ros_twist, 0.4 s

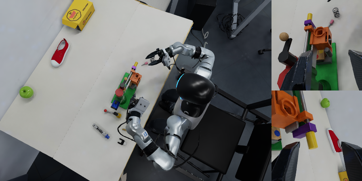R 282 -118 202, 63 75 -22, 55 -22 81, 44. L 229 106 280, 28 -83 -49, -93 -10 -36, 39. Camera 156 274 1159, 11 -21 -97, -88 -47 0

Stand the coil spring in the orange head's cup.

right_twist: {linear: {x: -0.021, y: 0.007, z: -0.024}, angular: {x: -0.61, y: -0.32, z: 0.22}}
right_gripper: {position: 0.045}
left_twist: {linear: {x: 0.000, y: 0.000, z: 0.000}, angular: {x: 0.00, y: 0.00, z: 0.00}}
left_gripper: {position: 0.040}
